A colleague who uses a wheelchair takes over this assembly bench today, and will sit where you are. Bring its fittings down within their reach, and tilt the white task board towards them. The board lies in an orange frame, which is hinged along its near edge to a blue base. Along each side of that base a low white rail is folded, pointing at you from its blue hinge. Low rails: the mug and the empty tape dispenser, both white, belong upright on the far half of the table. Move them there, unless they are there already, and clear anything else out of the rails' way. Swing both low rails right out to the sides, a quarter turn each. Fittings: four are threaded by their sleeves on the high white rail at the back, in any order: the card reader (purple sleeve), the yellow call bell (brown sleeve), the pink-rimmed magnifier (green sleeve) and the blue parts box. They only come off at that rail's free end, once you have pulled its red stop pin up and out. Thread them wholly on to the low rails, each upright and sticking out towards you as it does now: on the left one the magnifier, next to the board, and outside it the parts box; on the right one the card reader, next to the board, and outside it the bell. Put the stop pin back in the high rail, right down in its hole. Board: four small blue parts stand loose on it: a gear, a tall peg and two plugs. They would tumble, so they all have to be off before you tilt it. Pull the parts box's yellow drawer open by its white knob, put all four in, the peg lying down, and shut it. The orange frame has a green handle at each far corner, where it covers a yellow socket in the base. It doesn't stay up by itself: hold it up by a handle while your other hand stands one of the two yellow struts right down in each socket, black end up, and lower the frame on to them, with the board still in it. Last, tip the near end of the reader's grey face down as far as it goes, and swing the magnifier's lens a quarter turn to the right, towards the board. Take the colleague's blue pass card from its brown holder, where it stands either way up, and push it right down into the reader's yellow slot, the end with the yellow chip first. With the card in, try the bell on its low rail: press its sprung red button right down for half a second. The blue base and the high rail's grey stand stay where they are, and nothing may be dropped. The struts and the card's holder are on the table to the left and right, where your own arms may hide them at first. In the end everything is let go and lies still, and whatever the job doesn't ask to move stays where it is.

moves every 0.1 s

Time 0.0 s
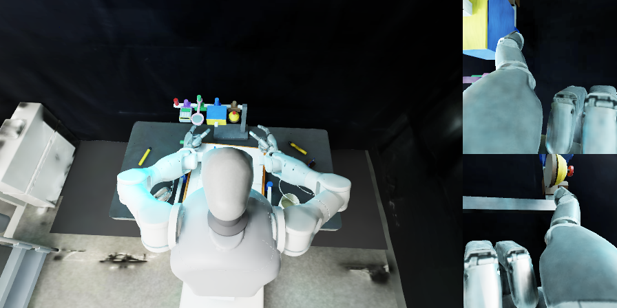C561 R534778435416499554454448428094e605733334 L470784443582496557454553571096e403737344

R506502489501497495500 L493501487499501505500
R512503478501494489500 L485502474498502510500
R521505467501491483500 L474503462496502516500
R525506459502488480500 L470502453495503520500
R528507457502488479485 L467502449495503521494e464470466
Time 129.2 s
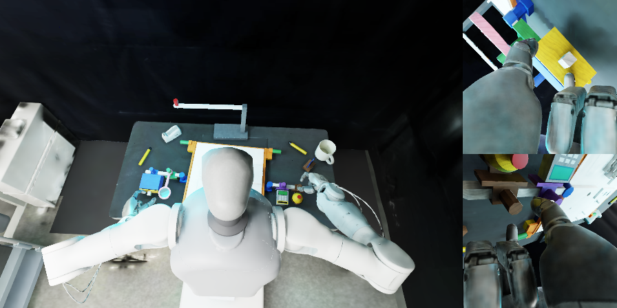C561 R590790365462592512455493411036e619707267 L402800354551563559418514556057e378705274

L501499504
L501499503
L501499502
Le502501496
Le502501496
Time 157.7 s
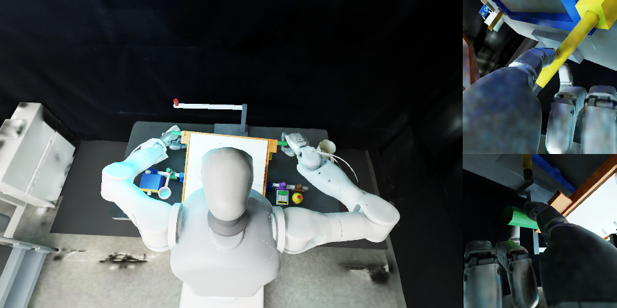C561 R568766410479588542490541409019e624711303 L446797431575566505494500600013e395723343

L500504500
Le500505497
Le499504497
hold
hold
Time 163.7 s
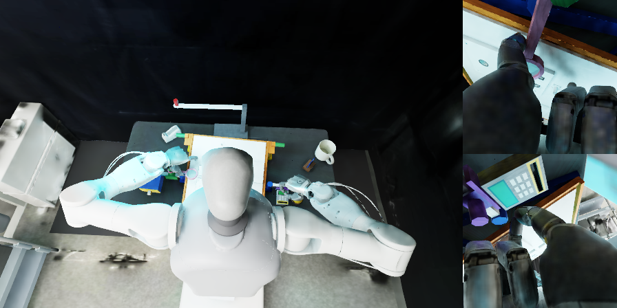C561 R567792353471596503541515410000e623702278 L447787390511599512562483577087e377707317

R498513464499492500500 L502499507
R499507481500496500500 L501499505
R500501495 L501499505
L500500498
L498500490
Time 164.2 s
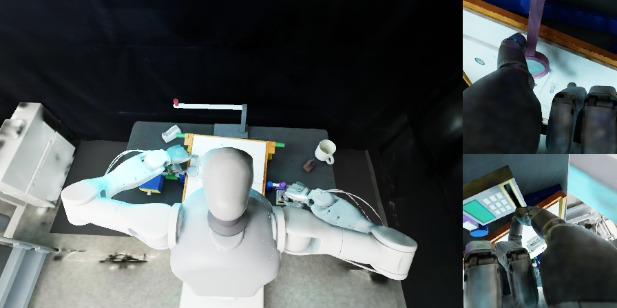C561 R566794346471596501545515412000e622700276 L448787391511599513562483576087e377707318

L497494488
L497487490
L497478493
L497472494
L498483497
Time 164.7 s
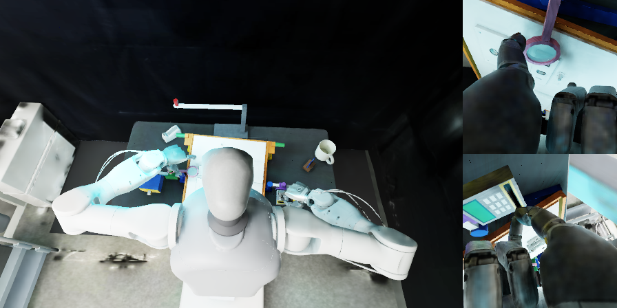C561 R566794346471596501545515412000e622700276 L446778387511599513562483576087e375705310

L499496500
hold
hold
R500509501
R499517502
R498515499
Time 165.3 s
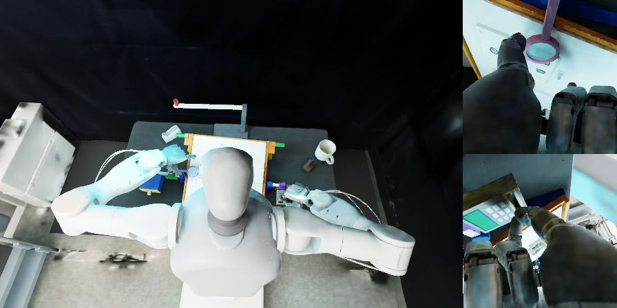C561 R566798347471596501545515412000e623702279 L446778387511599513562483576087e375705310

R499510497
R500507496
R500506496
R500507496
R500508496
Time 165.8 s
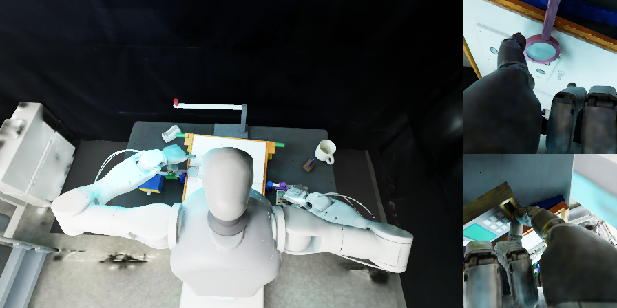C561 R566802345471596501545515412000e623703281 L446778387511599513562483576087e375705310

R500508496
R500508497
R500508498
R500508498
R500506499
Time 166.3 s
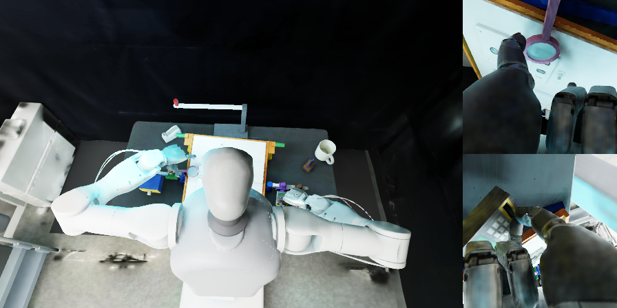C561 R565805344471596501545515412000e624704283 L446778387511599513562483576087e375705310

R500505499
R500505499
R500505500
R500503500
R501502500
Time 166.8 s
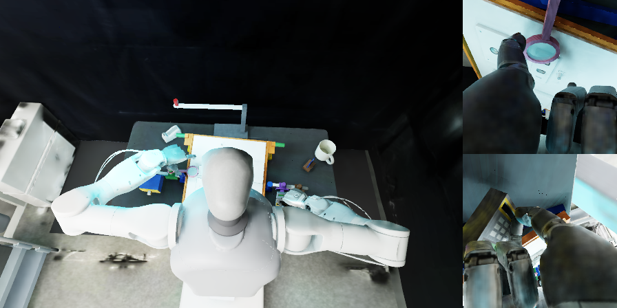C561 R565807344470596501545515412000e624705283 L446778387511599513562483576087e375705310

R501502500
R501502500
R501502500
R501502500
R501502500
R501502500
R501502500
R501502500
R501502500
R501502500
R501502500
R501490500
R502477500
R512471510502498496500
R522471520504496492500
R528472533506495490514
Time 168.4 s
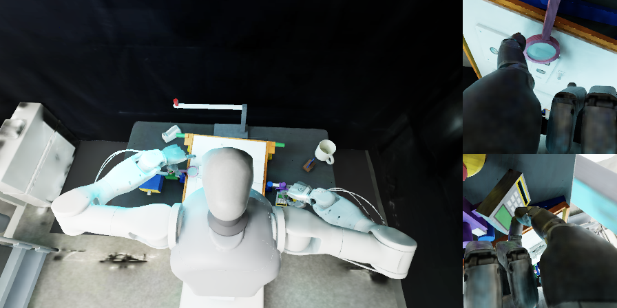C561 R572794349478598503550514415001e622701277 L446778387511599513562483576087e375705310

R531473541506494489507
R532480546507494489511
R531486549507495489508
R531495550508496489513
R531501551509496489510
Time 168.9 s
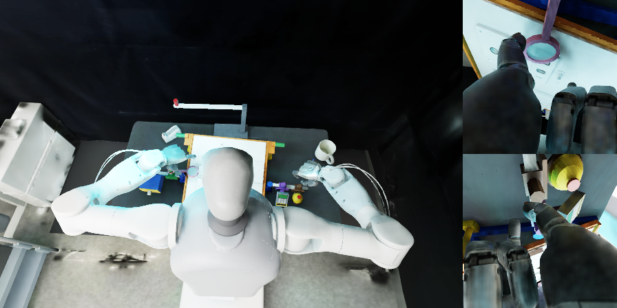C561 R590787374499599514560512421018e624705285 L446778387511599513562483576087e375705310

R531507550509496489509
R531512548509496489505
R531515546508495490500
R532517545507494491500
R525513536505495493500
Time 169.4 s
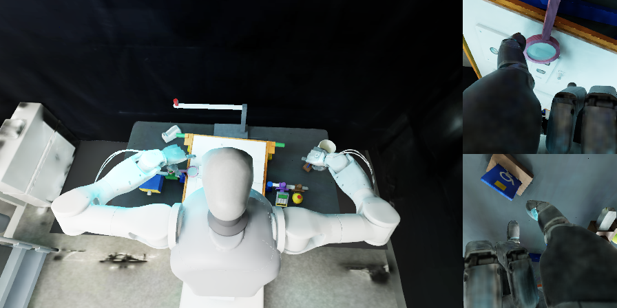C561 R609794397516595528569510428024e624712301 L446778387511599513562483576087e375705310

R518509527503496495500
R509504514502498498500
R501501504
hold
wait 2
R501509502
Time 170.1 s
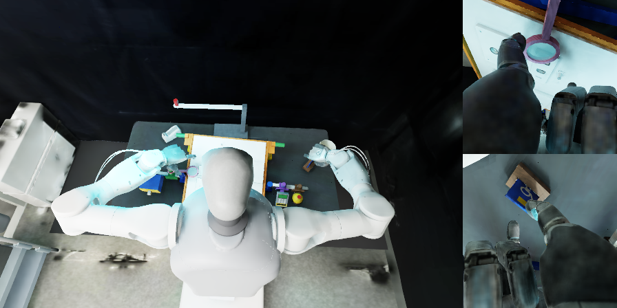C561 R613796403518593531571510430024e623714307 L446778387511599513562483576087e375705310

R501518504
R500518504
R500515503
R501511502
R501509501
